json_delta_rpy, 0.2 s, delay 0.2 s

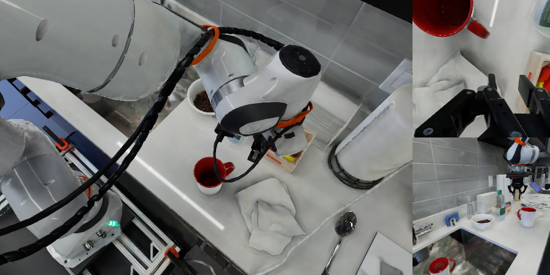R 388 -251 162, -2 1 -100, 97 25 -2, 32. Camera 82 -335 822, 34 29 -90, 66 -75 1

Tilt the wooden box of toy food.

{"arm": {"position": {"x": 18.4, "y": -14.2, "z": -9.5}, "rotation": {"roll": 0.4, "pitch": -0.6, "yaw": -4.1}, "grip": 0.36}}
